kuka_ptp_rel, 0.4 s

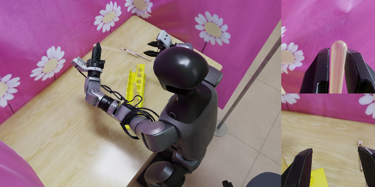R joints -26 -7 -30 -48 -29 71 71, 306 -199 191, 90 29 -31, 30 -95 -2, 46. L joints -72 -1 36 41 -34 52 -45, 430 -27 270, 51 -77 39, -59 2 80, 14. Camera -117 397 1027, 31 -41 -86, -78 -63 2

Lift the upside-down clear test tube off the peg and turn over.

R: GRIP(44.6)
L: PTP_REL {A1 -3.78, A2 -2.57, A3 13.14, A4 4.31, A5 -7.93, A6 -0.50, A7 10.88}
L: GRIP(0.0)
